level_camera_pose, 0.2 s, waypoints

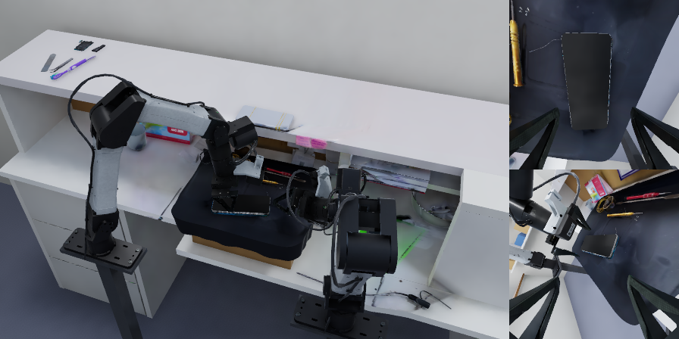R 90 894 851, -73 45 52, 65 69 31, 97. L -62 939 940, 18 98 -5, -7 -4 -100, 98. Camera 1144, 0 67 74, 100 0 0
R522723463427545552565569531097 L485735485518598495493496400098

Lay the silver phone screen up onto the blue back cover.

R522723463427545552565569531098 L479724488523597498492499400098
